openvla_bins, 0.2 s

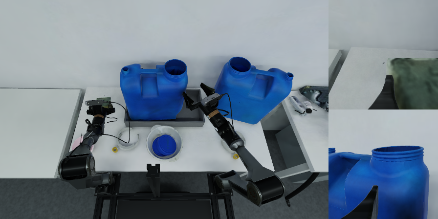R 137 -91 796, -54 -78 32, 83 -43 35, 100. L -348 -34 973, -14 -60 79, 99 -7 12, 72. Camera 996, 2 -51 -86

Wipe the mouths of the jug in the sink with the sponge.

140 151 120 101 141 132 255 124 133 167 125 128 128 156
